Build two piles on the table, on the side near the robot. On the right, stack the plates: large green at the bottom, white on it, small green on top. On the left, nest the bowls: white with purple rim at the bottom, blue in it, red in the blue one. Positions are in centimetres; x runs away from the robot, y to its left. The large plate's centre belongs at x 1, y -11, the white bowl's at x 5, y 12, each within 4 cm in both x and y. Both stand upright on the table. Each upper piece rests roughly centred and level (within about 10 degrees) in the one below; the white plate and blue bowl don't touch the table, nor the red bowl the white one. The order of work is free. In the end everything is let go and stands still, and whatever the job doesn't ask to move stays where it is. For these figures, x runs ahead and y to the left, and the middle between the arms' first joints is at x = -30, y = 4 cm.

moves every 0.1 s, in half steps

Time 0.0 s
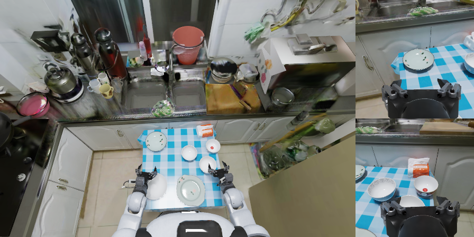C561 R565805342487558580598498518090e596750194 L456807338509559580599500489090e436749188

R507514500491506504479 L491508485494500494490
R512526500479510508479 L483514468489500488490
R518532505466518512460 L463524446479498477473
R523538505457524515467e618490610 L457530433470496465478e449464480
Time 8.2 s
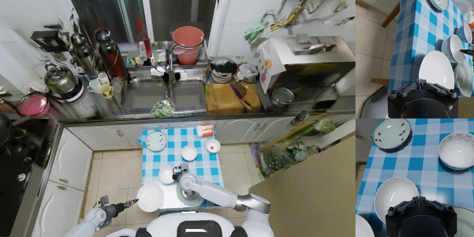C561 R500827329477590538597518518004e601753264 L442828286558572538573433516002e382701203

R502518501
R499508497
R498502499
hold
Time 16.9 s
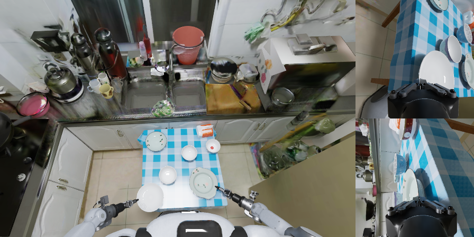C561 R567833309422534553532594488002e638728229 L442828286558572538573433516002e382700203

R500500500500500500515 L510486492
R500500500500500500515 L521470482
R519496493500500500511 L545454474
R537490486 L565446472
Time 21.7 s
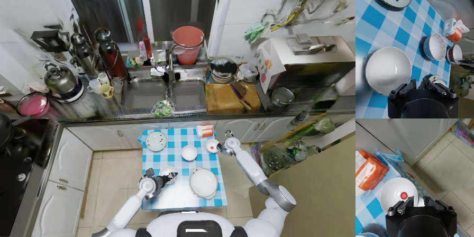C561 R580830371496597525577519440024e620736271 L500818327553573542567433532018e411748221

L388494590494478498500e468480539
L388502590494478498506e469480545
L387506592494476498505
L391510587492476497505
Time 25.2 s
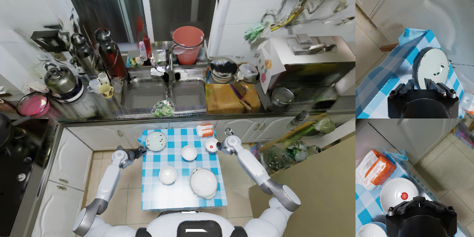C561 R577821370495597525579520442002e623733271 L449829371540577550546436561026e406743249

R499498502
R499496502
hold
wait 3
R485488498500496500498 L504512505
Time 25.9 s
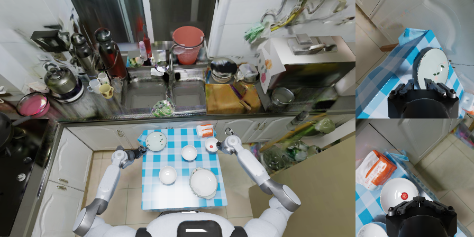C561 R577820370495597525579520442002e623733271 L449829371540577550546436561026e406743249

R469474492 L506524509
R441456489500490500498 L512532510
R422444484500484500498 L515534510e506498525
R397448483502478501498 L514528511e502494527
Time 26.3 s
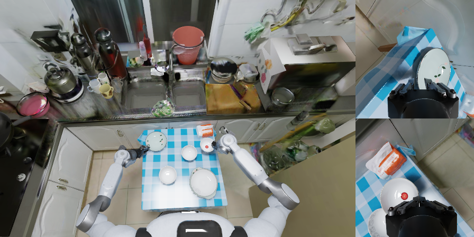C561 R565811367494597525583519448002e621733274 L452834374541576550546435561026e408744253

R386458478502474501498 L509528508
R378488472502474501498 L504518505
R380510474500476500498 L504510500
R413550476497480501498
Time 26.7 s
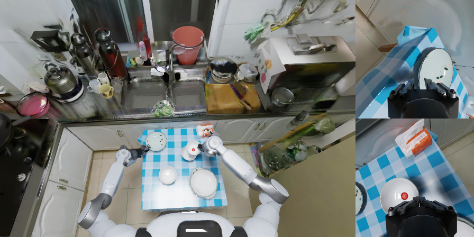C561 R541810362488596524591520464002e613737279 L452836375540577550546436561026e409743255

R448576489500484500498 L501502498e486486508
R490582494499494497498 L504504498e483484508
R495570490 L498504496
R502548497
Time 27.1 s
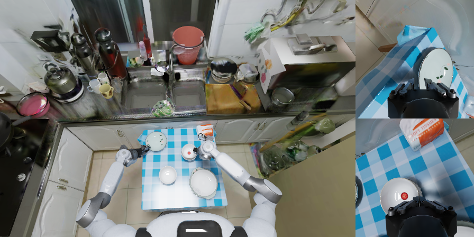C561 R537823362488596524593520468002e609740279 L452836375540577550546436561026e408742256

R502536497
R499520497 L502502497
R499508497
R499504497
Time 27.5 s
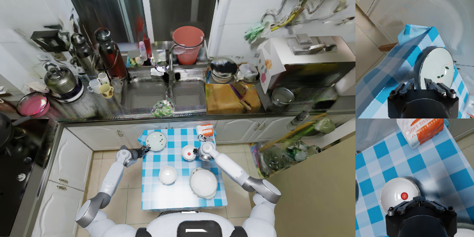C561 R537826361488596523593520468002e608741278 L452837375540577550546436561026e407742256

R499504497
hold
hold
hold
R498502499500500500514 L500500500500500500473
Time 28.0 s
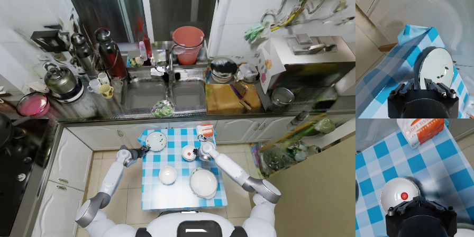C561 R537827361488596523593520468003e608741278 L452837375540577550546436561021e407742256

R500500500500500500509 L500500500500500500473
R501500498500500500506 L500500500500500500485
hold
hold
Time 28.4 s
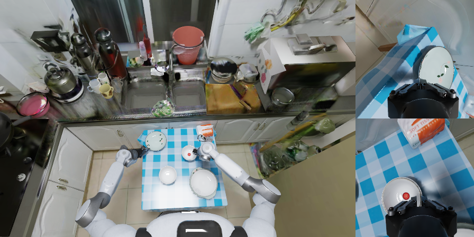C561 R537826361487596523593520468010e608741278 L452837375541577550546436561002e407741256

hold
R506480499 L501478498
R508460498 L503454495
R529450521501498506520 L522446488503504499498
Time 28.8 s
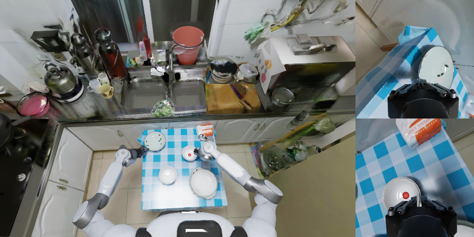C561 R539822361487597523593520468013e611739278 L452832373539578549547437562002e405740255

R547450542504496512520 L541452481504506498498
R555460544506498509515 L531474484
R539470532503498507505 L514488497
R514482516e516478508 L502492504
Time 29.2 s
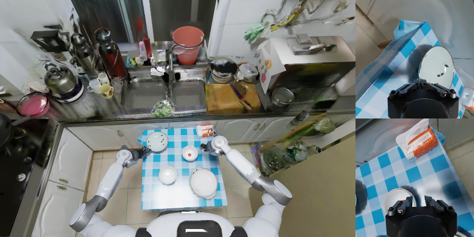C561 R547815367481595524592526471031e617735277 L456829370541577548548437561002e403739252

R507492511e509484508 L504494505e492492505
L504494505e492492505
L502494504
R497498501 L501496503
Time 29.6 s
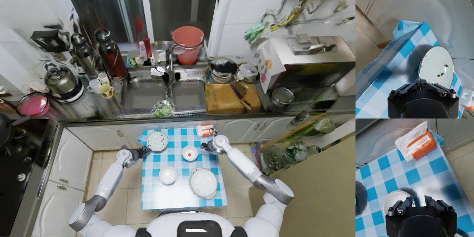C561 R548815368481595524592526471031e618733278 L456828371541577549548436560002e402739253

R497498501
R497498501
hold
hold
L515490488
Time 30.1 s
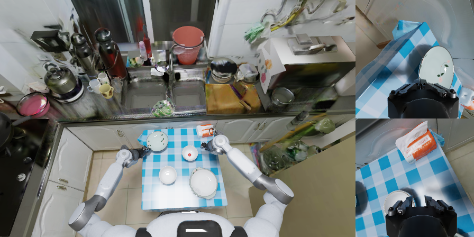C561 R548815368481595524592526471031e618733278 L457827371541577549548436560002e402738252

L528482475500504500498
L553470453500510500498
L566462440502512501498
L584456427502516501498
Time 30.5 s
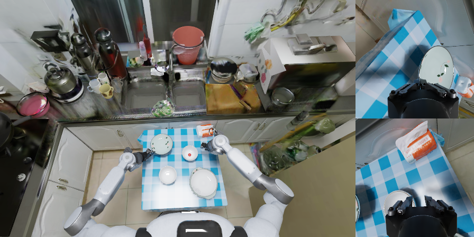C561 R548815368481595524592526471031e618733278 L466821362543577547552436557002e399737248

L592454418500518500498
L596460416500522500498
L597466414502524501498
L597478414502524501498
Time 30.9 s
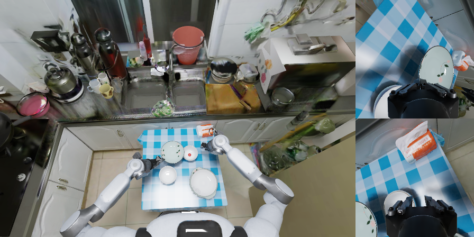C561 R548815368481595524592526471031e618733278 L485813345549577541560436548002e397736244

L599484414502524501498e515518481
L599494414502524501498e522526483
L605496413501524498498
L601508412500524500498
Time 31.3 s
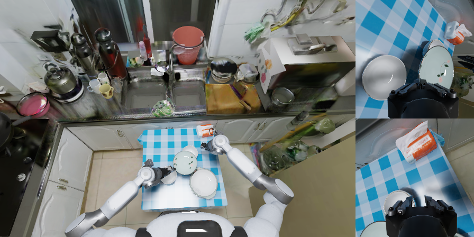C561 R548815368481595525592526471031e618733278 L504812329554577533568437536002e401740241

L599516414500524500498
L599528414500522500498
L596536416500518500498e550542484
L586548424499516502498e551542483
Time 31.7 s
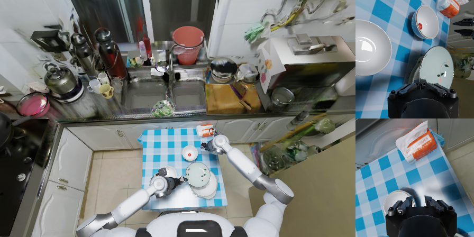C561 R548815368481595525592526471031e618733278 L523818313558577526573437525002e409747240

L574556431497512501498
L543560458497508501498
L517560477
L499548494
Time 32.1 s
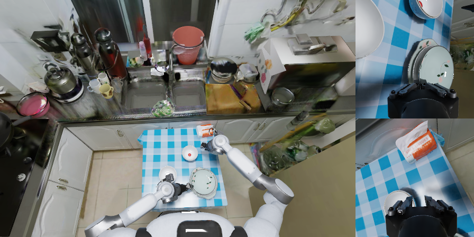C561 R548815368481595525592526471031e618733278 L530829307559578523575437522002e415751239

L502534494
L503518495
L503508495
L503504495
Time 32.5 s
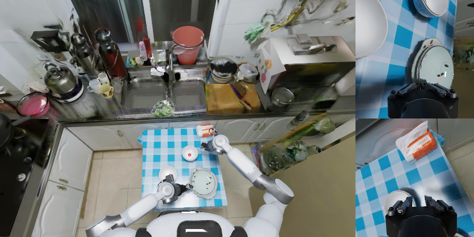C561 R548815368481595525592526471031e618733278 L531832306559578523575437523002e415752239

L503502495
L503502495
L503502495
L500502496
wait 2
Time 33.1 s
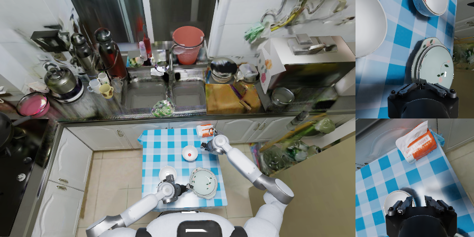C561 R548815368481595525592526471031e618733278 L531832306559578523575437522002e416752239

R483512482 L499502497500500500514
R467524463 L499502497500500500509
R461530454 L487488494500500500506
R466526457 L473476490
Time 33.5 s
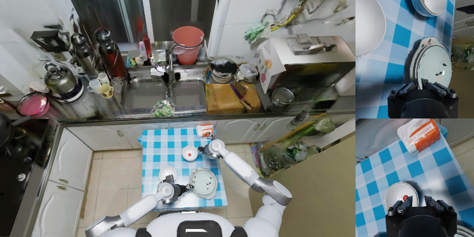C561 R543818363480595525592527471031e617735276 L531831306559577523574436522010e415751238

R482514477 L465454488
R495508490 L466434486
Re507490507 L448424470501500498529
Re506488509 L427424454503500499529
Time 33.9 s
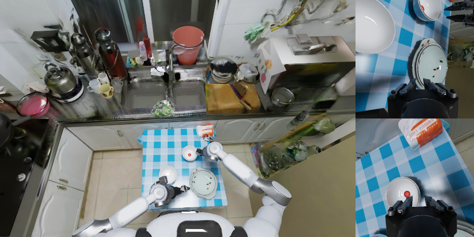C561 R540820360480595525592527471031e617736276 L520818300559578522575437522027e403743233

R504500500 L423432449502500501540
L434434451501500498540e432422454
L452450467501500498540e451438465
L467468477500500500528
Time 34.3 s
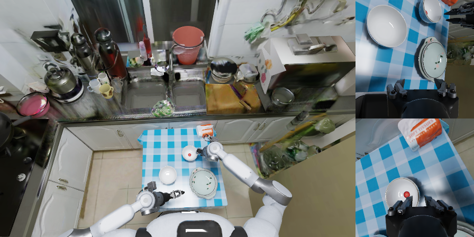C561 R540820360480595525592527471031e617735276 L508808291559578522575437522075e391729226

L486482491500500500514
L497492498500500500505
hold
hold
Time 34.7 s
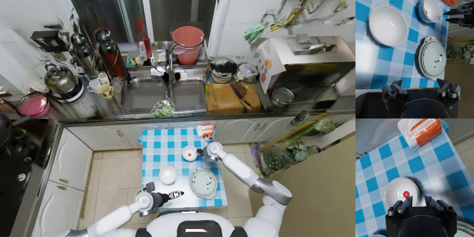C561 R540820360481595525592526471031e617735276 L506806290559578522575437522089e389726225

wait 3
R497514501
R494526501
R493536500
R491538499
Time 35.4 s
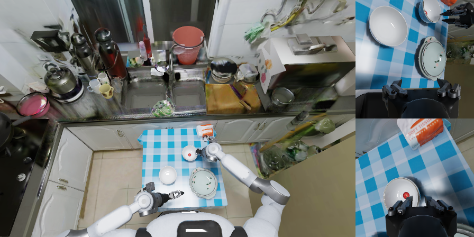C561 R539825360480595525592527471031e616736277 L506806290559578522575437522089e389726225

R493536500
R493532500
R497520498
R499508497
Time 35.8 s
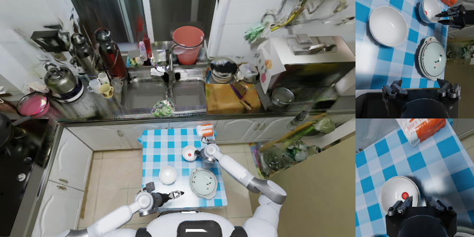C561 R538829360480595525592526471031e613738277 L506806290559578522575437522089e389726225

hold
hold
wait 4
R500500500500500500469
R500500500500500500469
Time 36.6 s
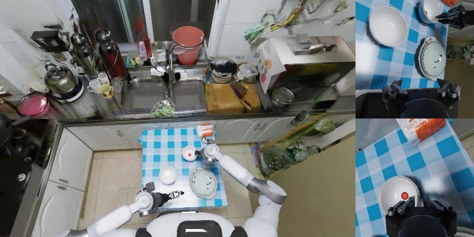C561 R538830360481595525592526471012e613738277 L506806290559578522575437522089e389726225

R500500500500500500480
hold
hold
hold
R498476499
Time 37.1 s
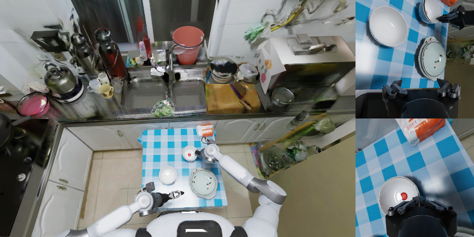C561 R538830360481595524592526471004e613738277 L506806290559578522575437522089e389726225

R497454498
R483442497503498502496
R472444492503496502496
R478468491
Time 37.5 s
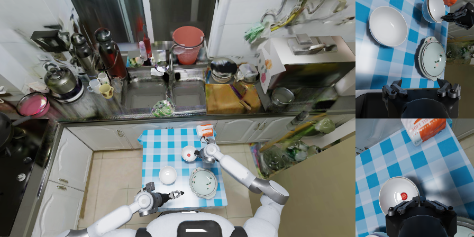C561 R537822357481595524593525472004e615737277 L506806290559578522575437522089e389726225

R490484501
R500492504
R498492506
R497494505
R497494505
R498494503
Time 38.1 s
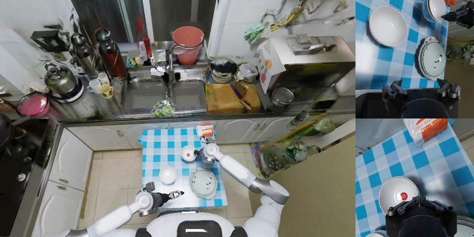C561 R535820357481595524593526472004e615736277 L506806290559578522575437522089e389726225

R498496503
hold
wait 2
R485490486500498500496
R470482472500494500496
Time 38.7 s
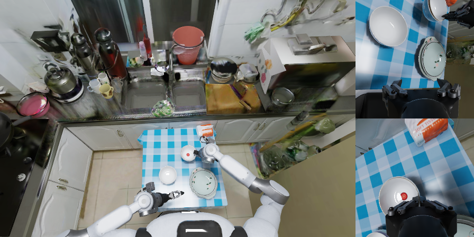C561 R534819356481595524593526473004e615736277 L506806290559578522575437522089e389726225

R442470449499488502496
R428464433497484501496
R411456420499478502496
R406454417500474500496
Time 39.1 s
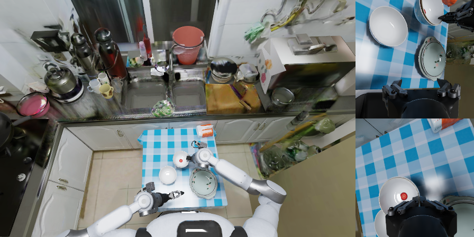C561 R522812345479595521595525482004e613738278 L506806290559578522575437522089e389726225

R401474414500474500496
R396494413499474502496
R424540429498478499496
R446574447498482499496
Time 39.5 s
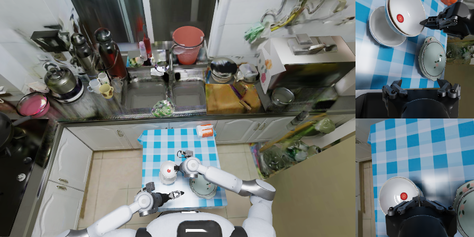C561 R501813329474595517597526500004e604742280 L506806290559578522575437522089e389726225

R480584471497492498496
R497574486
R506554499
R503540495
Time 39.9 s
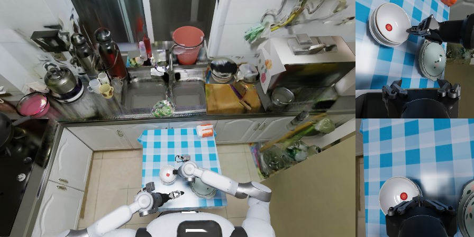C561 R500825327474595516597526502004e602745278 L506806290559578522575437522089e389726225

R499520494
R500510493
R499504494
R499504494
R499504494
R499504494
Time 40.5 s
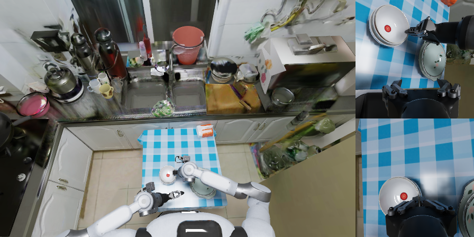C561 R500827327475595516597525502004e601746277 L506806290559578522575437522089e389726225

R499502497
hold
hold
R500500500500498500514
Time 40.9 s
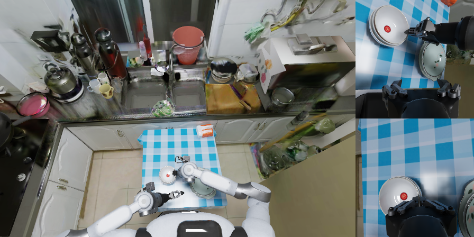C561 R500827326474595515597526502005e601746277 L506806290559578522575437522089e389726225

R500500500500498500509
R502500501500500500506
R504502500
R504502500
R504502500
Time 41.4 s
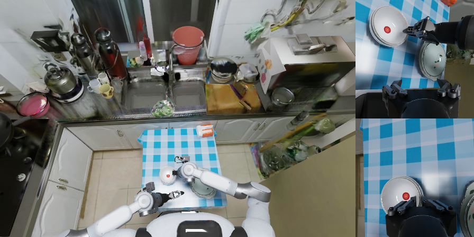C561 R499827326474595515596526503012e601745278 L506806290559578522575437522089e389726225

R509482501
R513462501
R514440504
R509428501
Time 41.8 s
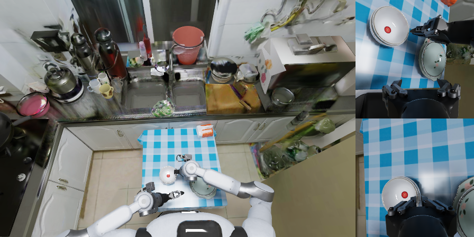C561 R503819326475596515597525502012e606743277 L506806290559578522575437522089e389726225

R546430494502500501522
R586440488502500501522
R607454485502500501540
R600460480501498503540
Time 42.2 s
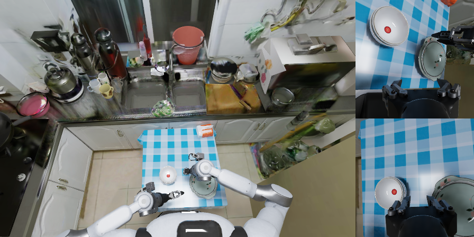C561 R518809325475596516597525502041e619736273 L506806290559578522575437522089e389726225

R573472482499498502540
R547480489500500500531
R514488492501500503518e522476495
R500494496501500503508e510486504
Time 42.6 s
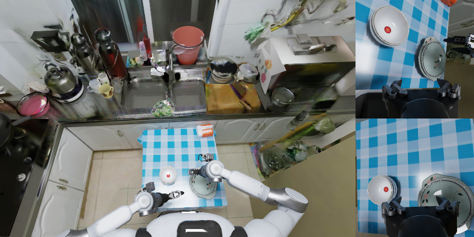C561 R530805323475596516597525502088e629728268 L506806290559578522575437522089e389726225

R495498497
R495498497
R497498498
R497498498
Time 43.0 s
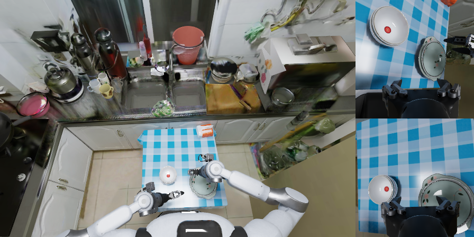C561 R530805322475595516597525502088e630727268 L506806290559578522575437522089e389726225

hold
hold
hold
hold
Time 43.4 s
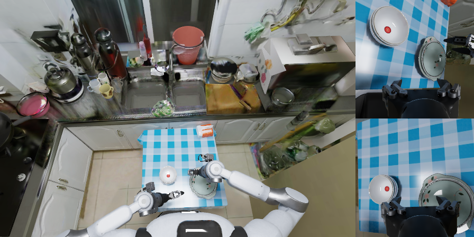C561 R530805322474595516597526502088e630727268 L506806290559578522575437522089e389726225

hold
hold
hold
hold
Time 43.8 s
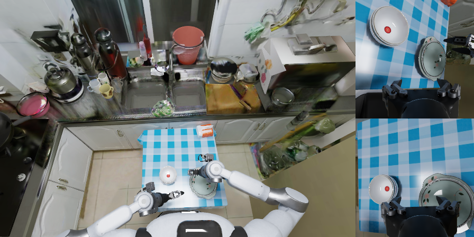C561 R530805322474595516597526502088e630727268 L506806290559578522575437522089e389726225

done
